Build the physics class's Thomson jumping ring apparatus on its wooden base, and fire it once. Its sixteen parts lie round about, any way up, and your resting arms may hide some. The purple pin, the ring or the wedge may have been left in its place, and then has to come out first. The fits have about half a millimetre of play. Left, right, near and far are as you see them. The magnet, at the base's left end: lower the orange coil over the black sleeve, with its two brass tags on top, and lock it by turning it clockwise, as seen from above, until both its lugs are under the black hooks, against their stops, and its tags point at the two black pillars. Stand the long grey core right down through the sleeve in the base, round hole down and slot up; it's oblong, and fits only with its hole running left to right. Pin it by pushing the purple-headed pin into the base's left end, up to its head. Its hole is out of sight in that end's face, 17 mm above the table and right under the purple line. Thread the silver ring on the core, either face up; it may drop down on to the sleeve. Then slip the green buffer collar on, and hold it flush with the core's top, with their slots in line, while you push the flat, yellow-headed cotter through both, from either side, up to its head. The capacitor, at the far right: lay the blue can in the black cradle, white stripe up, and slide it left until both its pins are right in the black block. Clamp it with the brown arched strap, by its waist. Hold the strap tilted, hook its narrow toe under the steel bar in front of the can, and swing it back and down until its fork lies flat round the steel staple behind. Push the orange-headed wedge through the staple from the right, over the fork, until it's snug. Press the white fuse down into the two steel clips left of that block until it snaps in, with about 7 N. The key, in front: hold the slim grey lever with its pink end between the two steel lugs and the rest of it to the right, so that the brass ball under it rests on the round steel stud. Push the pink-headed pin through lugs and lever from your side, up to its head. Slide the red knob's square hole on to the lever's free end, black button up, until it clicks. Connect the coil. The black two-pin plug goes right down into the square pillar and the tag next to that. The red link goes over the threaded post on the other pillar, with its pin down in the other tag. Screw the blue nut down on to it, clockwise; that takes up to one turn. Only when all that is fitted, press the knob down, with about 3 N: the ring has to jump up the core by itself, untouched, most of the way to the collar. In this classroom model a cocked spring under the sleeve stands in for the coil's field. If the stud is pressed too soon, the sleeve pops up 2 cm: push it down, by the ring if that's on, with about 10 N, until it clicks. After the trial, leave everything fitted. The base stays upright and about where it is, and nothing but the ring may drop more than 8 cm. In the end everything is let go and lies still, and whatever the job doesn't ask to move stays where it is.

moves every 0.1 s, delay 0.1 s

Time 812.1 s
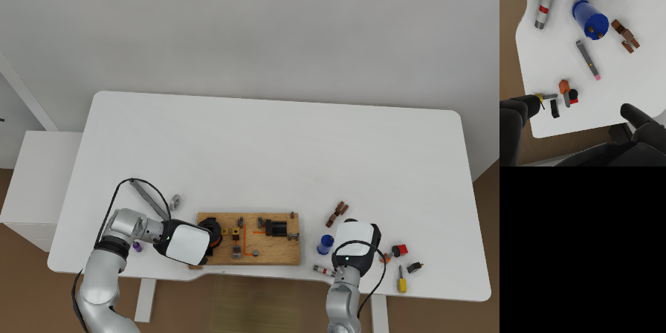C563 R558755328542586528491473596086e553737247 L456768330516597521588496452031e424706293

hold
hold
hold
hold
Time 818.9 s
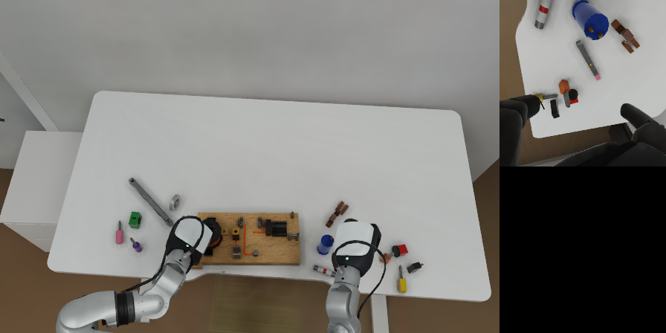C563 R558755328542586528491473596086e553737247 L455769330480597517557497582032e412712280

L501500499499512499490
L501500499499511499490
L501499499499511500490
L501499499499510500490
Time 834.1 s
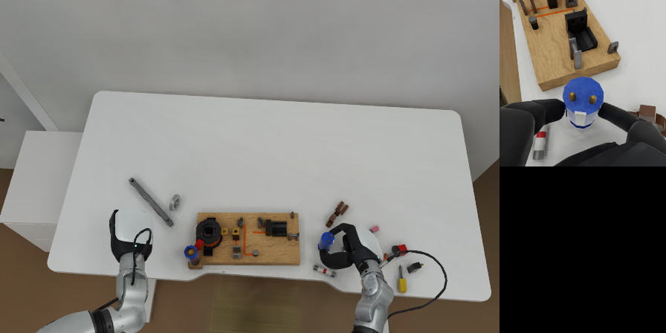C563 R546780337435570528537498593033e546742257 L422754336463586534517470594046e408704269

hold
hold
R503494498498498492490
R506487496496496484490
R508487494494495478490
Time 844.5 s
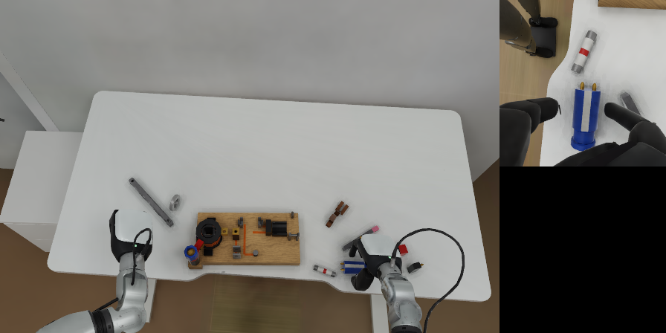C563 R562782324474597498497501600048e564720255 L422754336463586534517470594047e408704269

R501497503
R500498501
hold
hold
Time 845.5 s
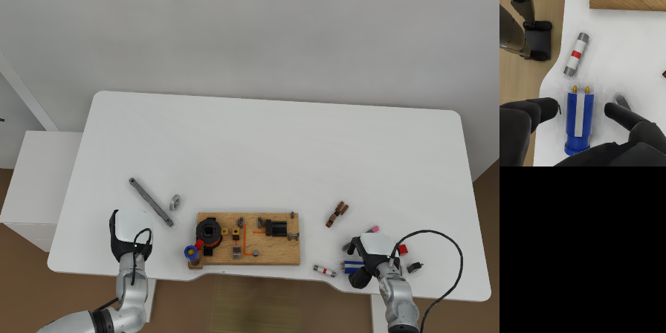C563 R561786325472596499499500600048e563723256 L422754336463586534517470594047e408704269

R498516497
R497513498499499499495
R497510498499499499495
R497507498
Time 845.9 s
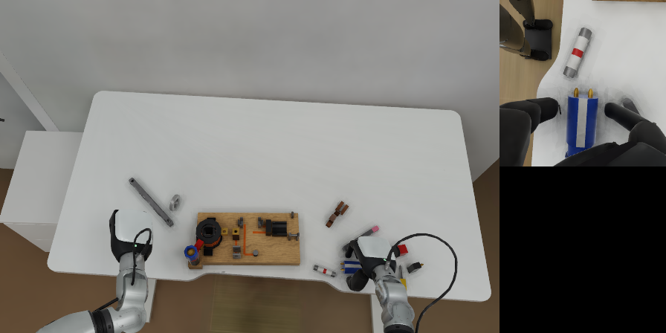C563 R561789324473596499499501600048e562724256 L422754336463586534517470594047e408704269

R498505499
R499504499499499499460
R498503499499499500460
R497503498499499500474
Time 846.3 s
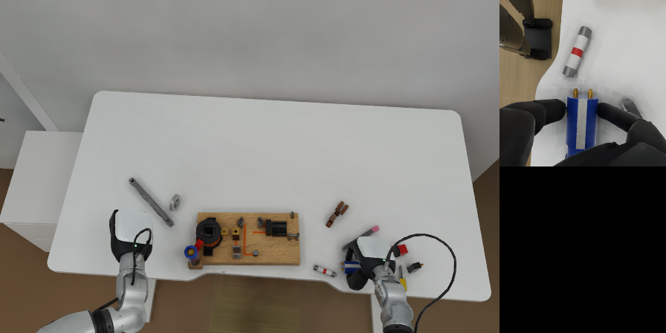C563 R561790325473596499499501600032e562725256 L422754336463586534517470594047e408704269

R497503498499499500474
R497503498499499500474
R498503498
R498503497
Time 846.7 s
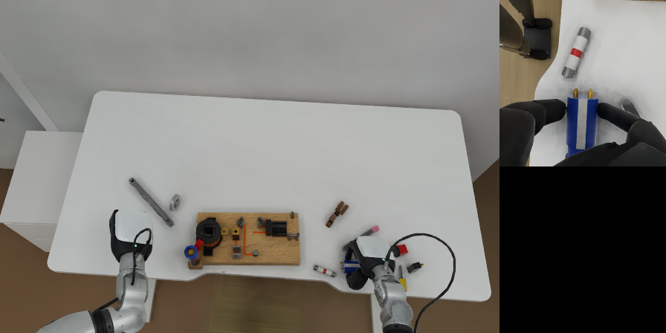C563 R561790325473596499499500600032e562725256 L422754336463586534517470594047e408704269

R499500497
R499497497
R499492497
R501486499
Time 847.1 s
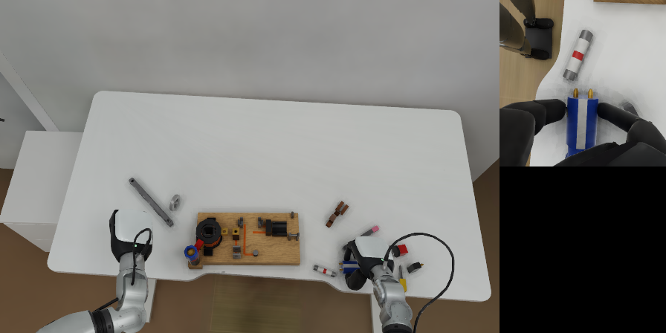C563 R560790324474596497497502600032e562724256 L422754336463586534517470594047e408704269

R502481501
R503477505
R502482507503501500490
R502488507503501500490
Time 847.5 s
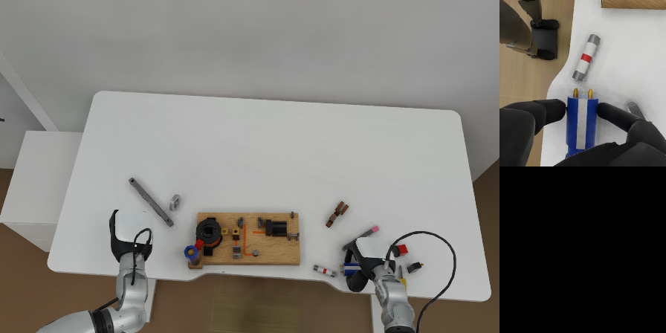C563 R560785323474596496497503600032e563722254 L422754336463586534517470594047e408704269

R503492506
R503493505
R503493505
R503493505
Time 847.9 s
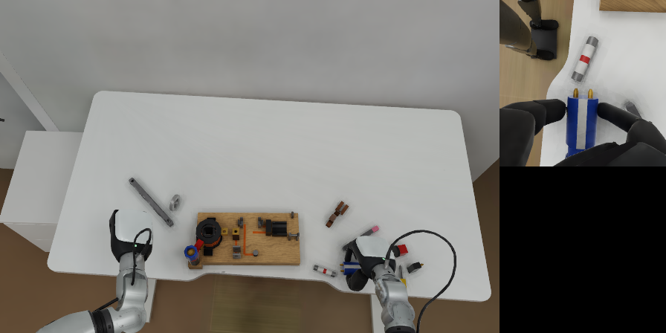C563 R560785323474596497497503600032e563722254 L422754336463586534517470594047e408704269

R503495504
R502497503
R501498502
hold
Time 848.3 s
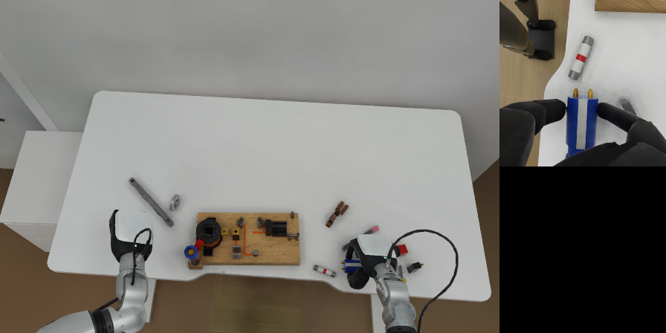C563 R560784324474596498498501600032e563722256 L422754336463586534517470594047e408704269

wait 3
R494492512
R488485524
R485485526
R480489522
R477491521
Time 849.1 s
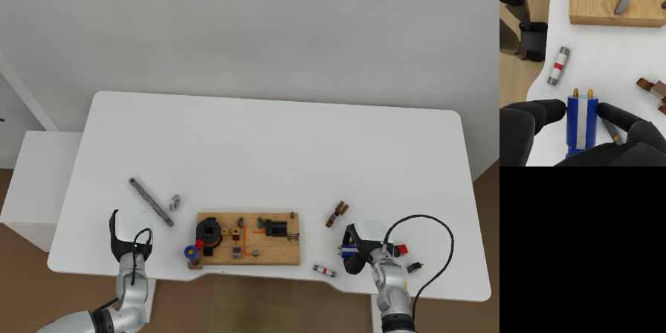C563 R555776335473596500499499600032e562722262 L422754336463586534517470594047e408704269

R477491521
R476491520499499498490
R473492520499499498490
R472492519
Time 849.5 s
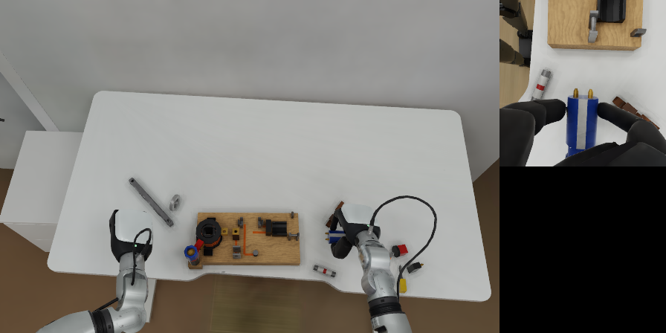C563 R547772343472596500498499600032e559723269 L422754336463586534517470594047e408704269

R470494518
R468495517499499497490
R468495516499498497490
R466497513500498497490
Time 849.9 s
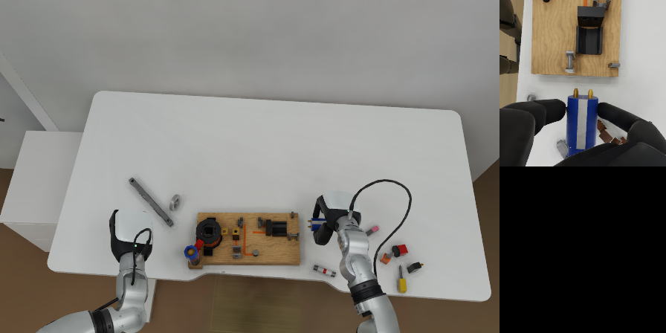C563 R535769350472596499498500600032e555725277 L422754336463586534517470594047e408704269

R464499510500499497490
R464500508
R468503501501499497490
R473505496501498497490
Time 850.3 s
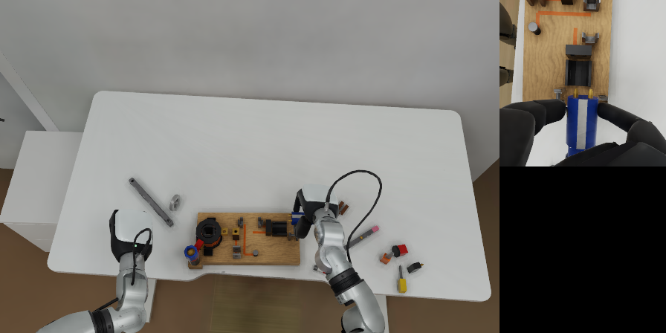C563 R523770352472596498498501600032e549727282 L422754336463586534517470594047e408704269

R477505494502498497490
R482504495501498497490
R488506497501498497490
R493509498501498498490
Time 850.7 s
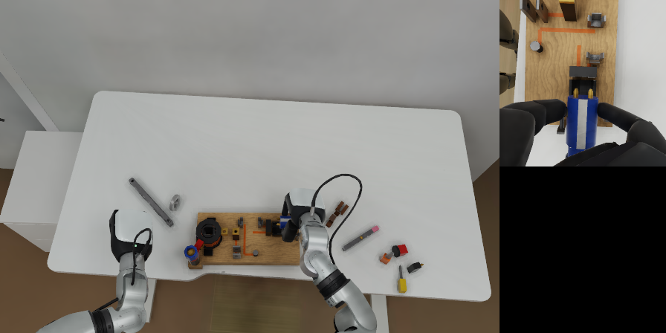C563 R517772350472596498498501600032e546729283 L422754336463586534517470594048e408704269

R494509499502498498490
R495508499502498498490
R495504500502497497490
R495504501502497497490
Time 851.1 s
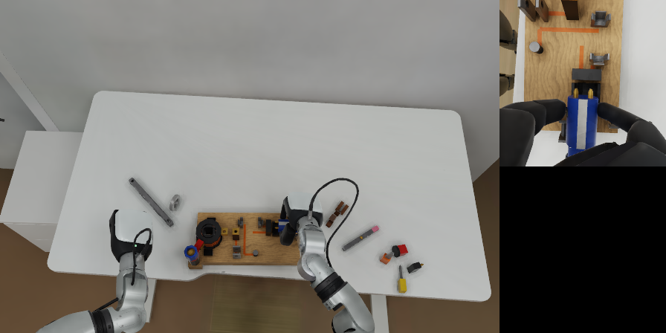C563 R517775349472596498498501600032e546731282 L422754336463586534517470594048e408704269

R495506501502497498490
R496508501501498498490
R496506501501498498490
R495503501501498498490
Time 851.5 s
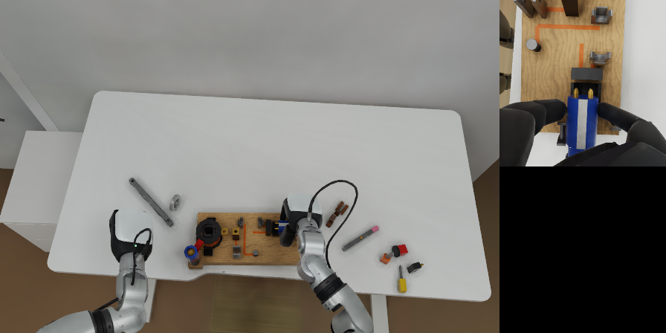C563 R517778349473596499499501600032e545731281 L422754336463586534517470594048e408704269

R495500501502497498490
R494499501502497498490
R494499500501497498490
R495499501501497498490
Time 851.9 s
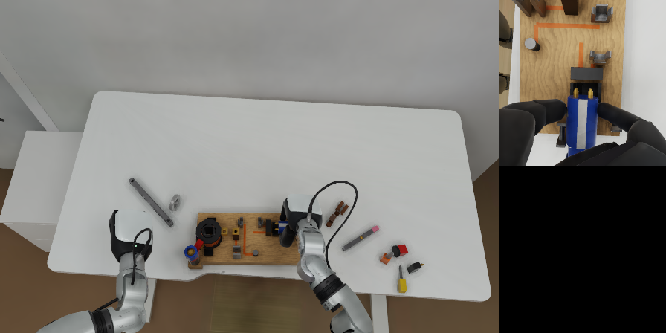C563 R517778349473596499498501600032e545731281 L422754336463586534517470594048e408704269

R495499501501498498490
R497498501
R499498501
hold
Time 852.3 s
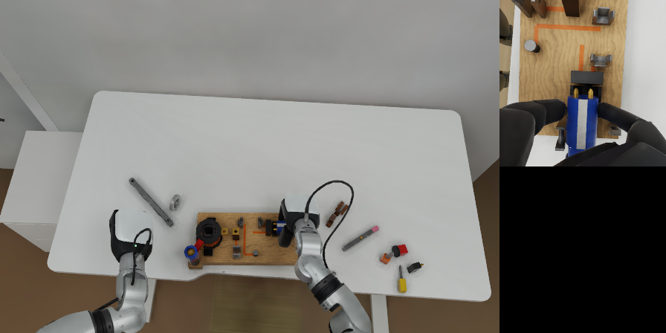C563 R516778349475597499496500600032e544732282 L422754336463586534517470594048e408704269

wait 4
R500502500
R499504500500500501490
R499505500
R499506500
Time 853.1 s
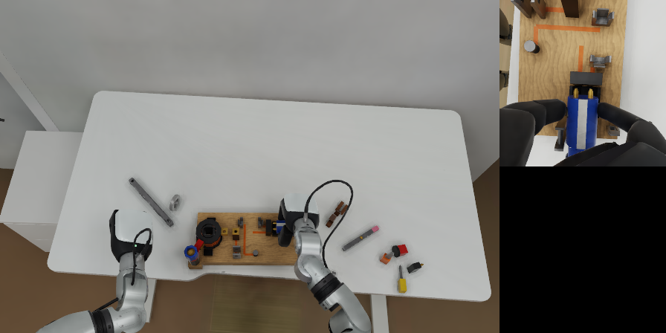C563 R516778350475597499496500600032e544732282 L422754336463586534517470594048e408704269

R500507500499501502490
R500508499
R499507499
R498505500
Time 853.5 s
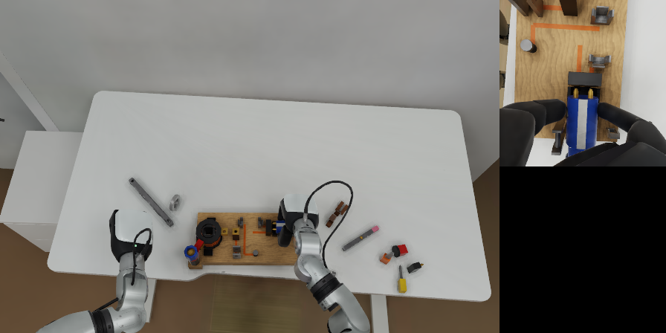C563 R516780350474597499496500600032e544732282 L422754336463586534517470594048e408704269

R496503499
R494502499
R493501500
R492501500
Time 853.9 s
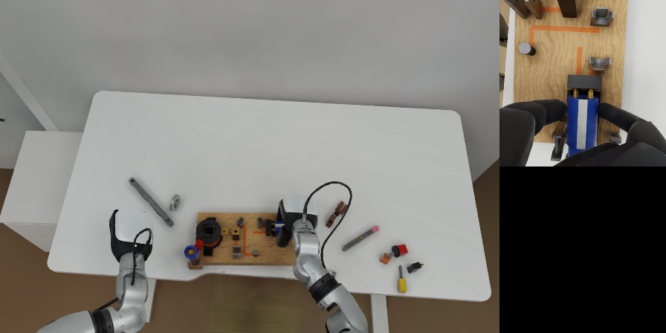C563 R514781350473596499497500600032e543733282 L422754336463586534517470594048e408704269

R494501500
R495501499
R494501499
R494500500
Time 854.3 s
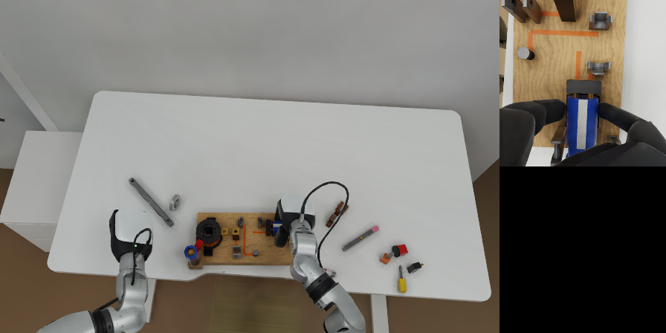C563 R513781350474596499498500600032e542733282 L422754336463586534517470594048e408704269

R494500499
R494501499
R494500500
R494501500
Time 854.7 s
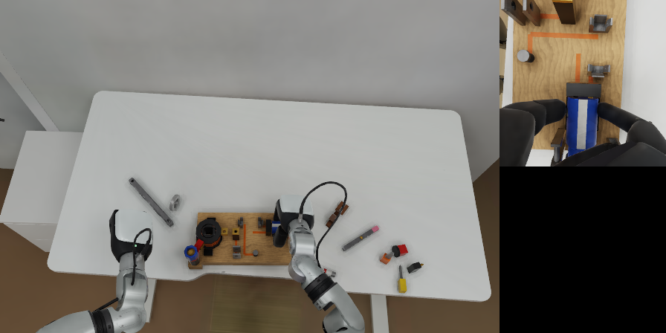C563 R512781350473596499498500600032e541733283 L422754336463586534517470594048e408704269

R494501499
R494501499
R494501499
R493501500
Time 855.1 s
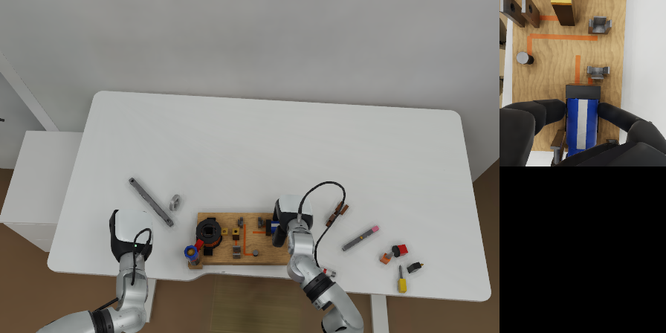C563 R512781350474596499498500600032e541733283 L422754336463586534517470594048e408704269

R492501499
R491501499
R500500500500500500490
hold
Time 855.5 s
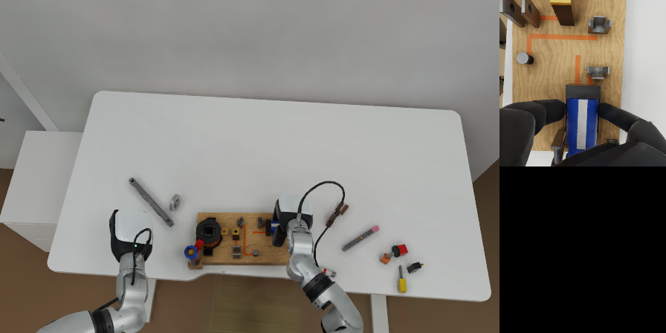C563 R512781350474597499498501600032e541733283 L422754336463586534517470594048e408704269

hold
hold
hold
R499500500500500500520
R499500500500500500520
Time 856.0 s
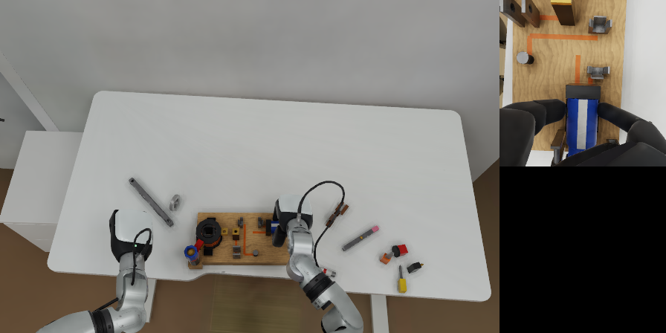C563 R512781350474597499498501600032e541733283 L422754336463586534517470594048e408704269

R499500500500500500514
R499501499500500500505
R499501499
hold
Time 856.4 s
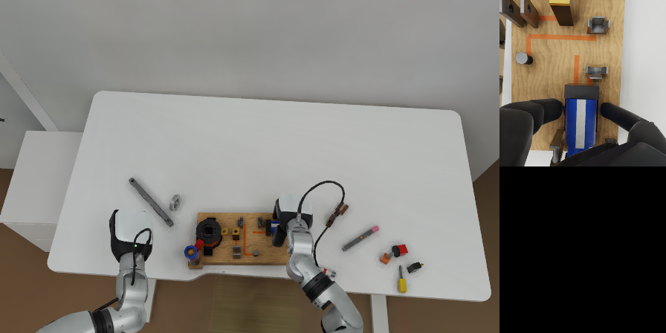C563 R512781351474597500498500600039e541733283 L422754336463586534517470594048e408704269

R500502498
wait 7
R502492500
R504485500
R511474501503503501495
R518465503506506501495
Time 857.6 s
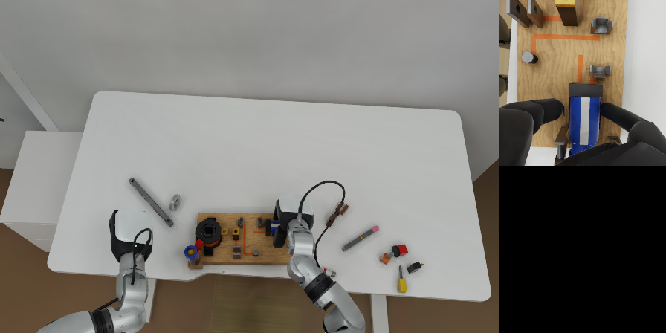C563 R514776350474597500499499600039e544732281 L422754336463586534517470594048e408704269

R526466504512510502500
R533474503515514502500
R537482504517516503500
R539482507519517502500
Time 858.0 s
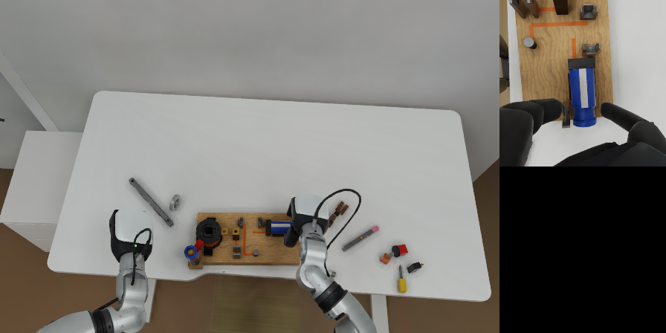C563 R523771349473595516513488598039e547734276 L422754336463586534517470594048e408704269

R541486508519517502500
R542488507520518501500
R542493506519517501500
R542496506519517501500
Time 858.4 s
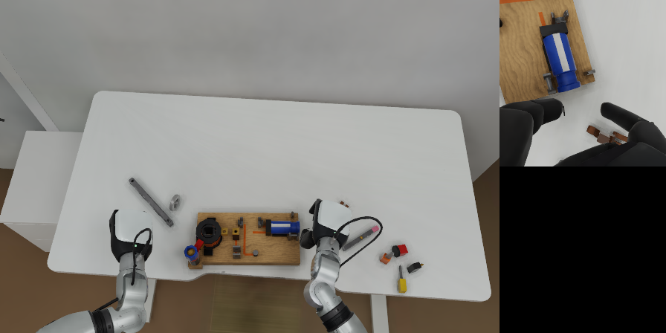C563 R538770349478588543536466587039e546740265 L422754336463586534517470594048e408704269

R540501506518516501500
R535507503515514501500
R529508502512511501500
R521510502508507500500
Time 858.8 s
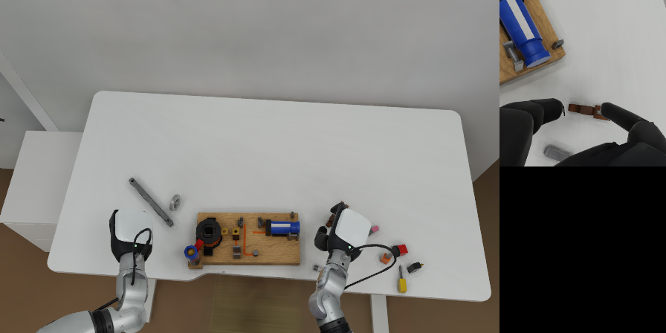C563 R548772350486580559548454574039e543743260 L422754336463586534517470594048e408704269

R513512502505505500500
R509513501503503500500
R506511500502502501500
R504507501502501501500
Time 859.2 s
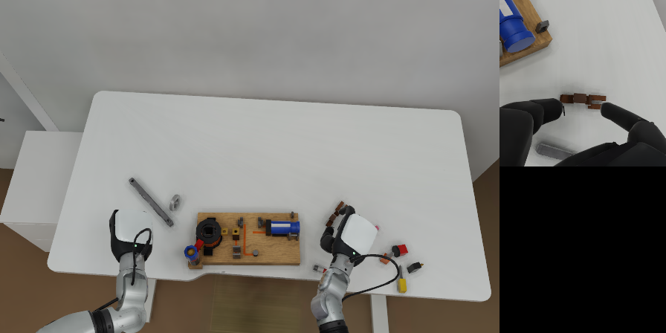C563 R552776351489577563552450570039e541745259 L422754336463586534517470594048e408704269

R501507502
R500508502
R499508503
R498507503
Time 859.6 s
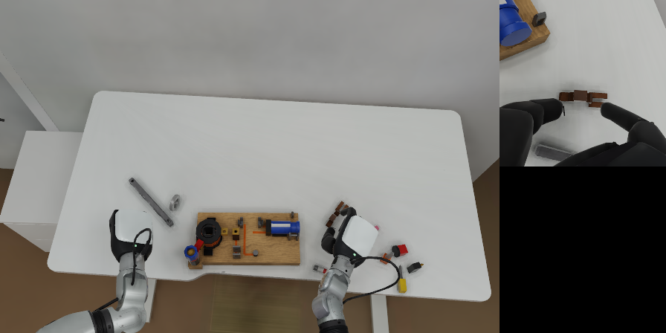C563 R553779351489576564552450569039e540745260 L422754336463586534517470594048e408704269

R498504502
R498502501
R498500501
hold
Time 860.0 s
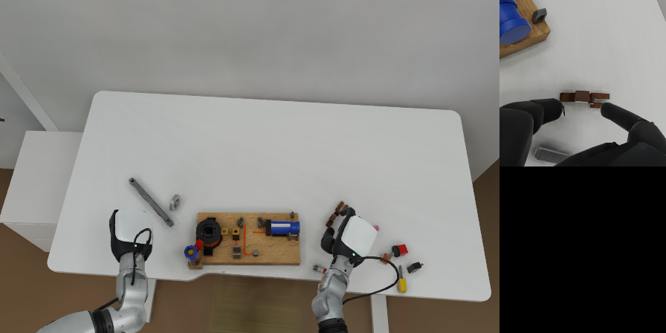C563 R553780352489576564552450569039e540745261 L422754336463586534517470594048e408704269

R498499500
R498499501
R498499501
hold
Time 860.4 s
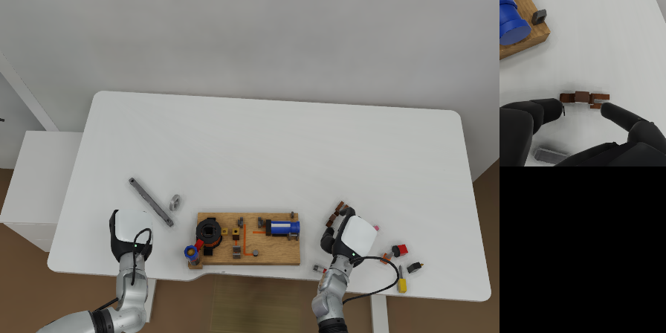C563 R553780352489576564553450569039e540745261 L422754336463586534517470594048e408704269

hold
hold
R498511506500501500500
R497520511
R499520508
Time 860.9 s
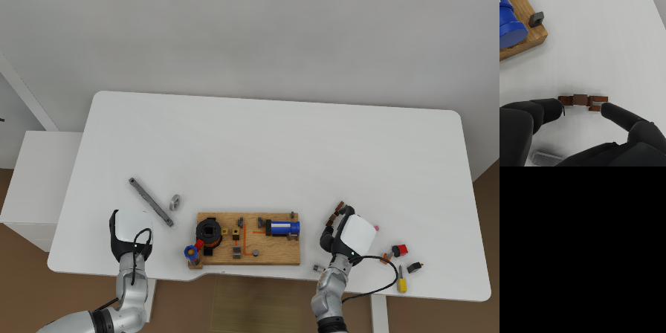C563 R552783355489575565553449568039e538745263 L422754336463586534517470594048e408704269

R500517504
R499513505
R499511506499501500492
R500509503499501500492
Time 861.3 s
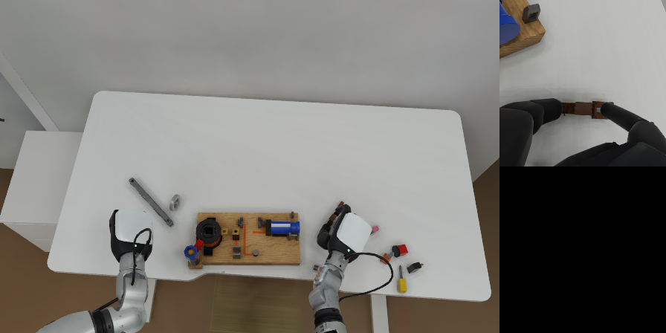C563 R551786357489576565553449568036e537744267 L422754336463586534517470594048e408704269

R500506501
R499503500
R499502500500500500471
R499501500500500500471
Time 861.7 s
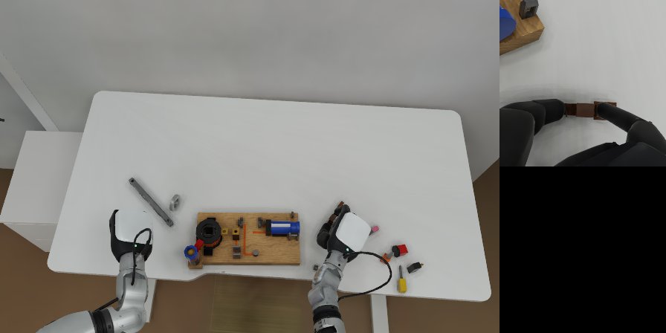C563 R552787357490576564553449568017e536744269 L422754336463586534517470594048e408704269

R499501500500500501489
R499501500500500501489
R499501500500500501489
hold
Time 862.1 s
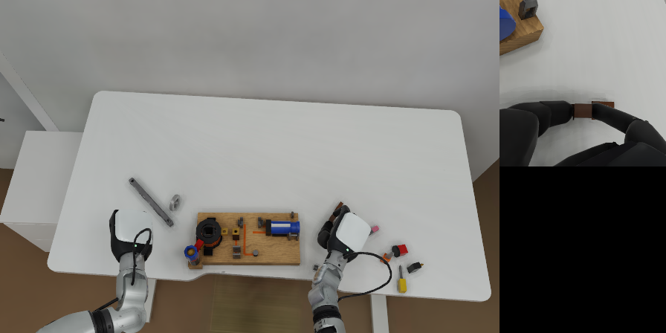C563 R552787357490576565553449568017e536744269 L422754336463586534517470594048e408704269

hold
R499498500
R499495500
R499490500
R501486499
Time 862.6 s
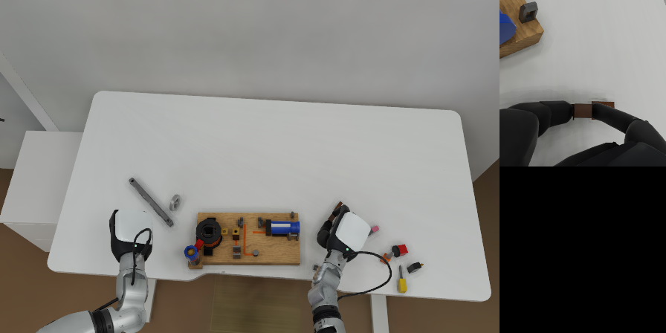C563 R551786357489576564554450568017e536744268 L422754336463586534517470594048e408704269

R502483500
R502481500
R501487500
R501493500
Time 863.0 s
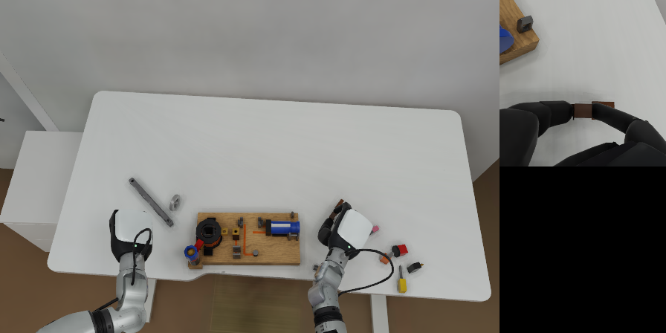C563 R551781357489575565555450567017e537744267 L422754336463586534517470594048e408704269

R501498500
R502499499
R502498499
R501498500
hold
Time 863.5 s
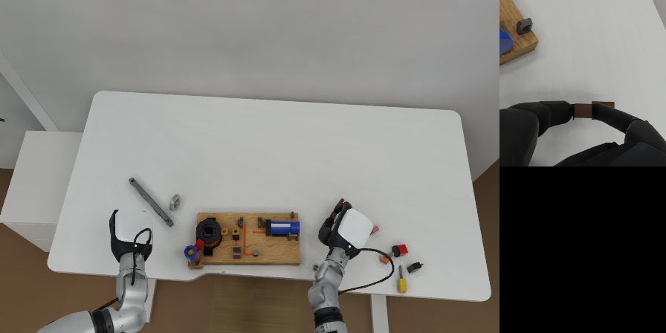C563 R551781357489575565554450568017e538744266 L422754336463586534517470594048e408704269

hold
hold
hold
R494492503504494497490
R488484505507488495490
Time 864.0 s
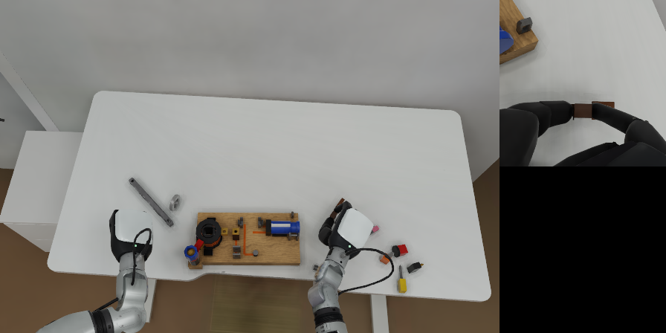C563 R551780357489575565550447569017e539744266 L422754336463586534517470594048e408704269

R481479505510484494490
R476478505511483495490
R473479502511482497490
R473480499510481497490
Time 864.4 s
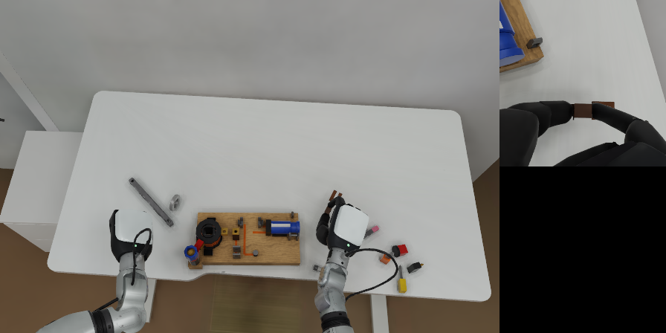C563 R544773359480568570531436571017e543743263 L422754336463586534517470594048e408704269

R472481494509481498490
R470482492509481499490
R469483488508481500490
R470484486508482501490
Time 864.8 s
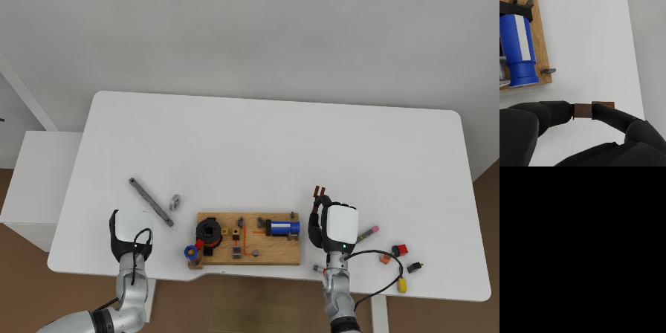C563 R535769356467563570514430570017e546741261 L422754336463586534517470594048e408704269

R481488490505489501490
R485489490504490502490
R487490489504491502490
R487491488504491503490
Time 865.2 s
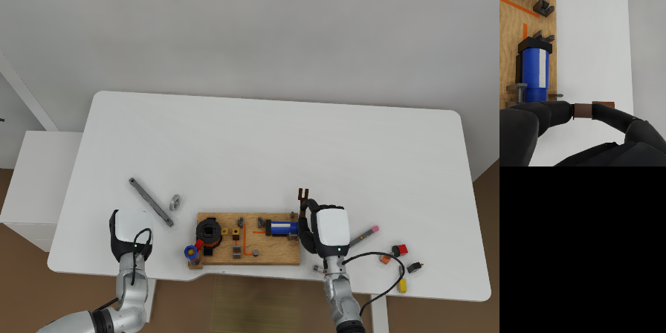C563 R527766352455560566501426568017e548740259 L422754336463586534517470594048e408704269

R490492492503493503490
R496497495502496503490
R500503498501499503490
R503505500501500503490
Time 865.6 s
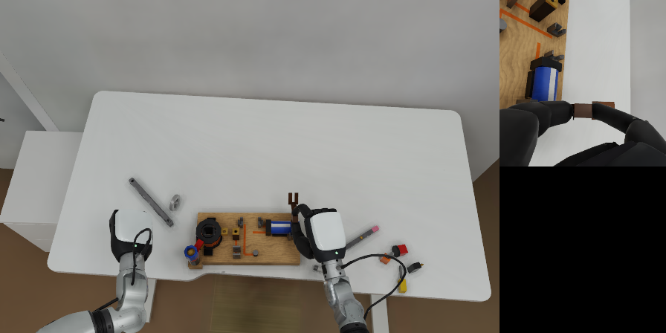C563 R524766349450559564497425566017e549739259 L422754336463586534517470594048e408704269

R503502501501501503490
R504502501501502503490
R505502503501502503490
R506505503501502502490
